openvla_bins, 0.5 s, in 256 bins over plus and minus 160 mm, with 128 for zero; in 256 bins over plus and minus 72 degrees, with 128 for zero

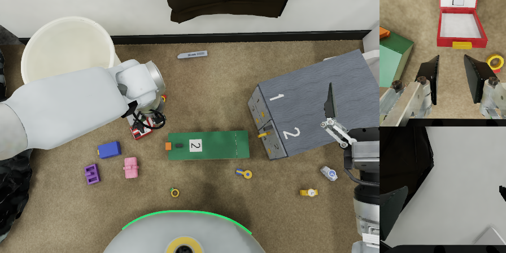R 277 -77 388, -11 -99 2, 75 -9 -66, 100. L -97 -31 819, 8 20 98, -45 -87 22, 31. Camera 860, -7 -19 -98

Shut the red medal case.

128 128 128 128 128 128 255 77 151 120 128 128 128 83
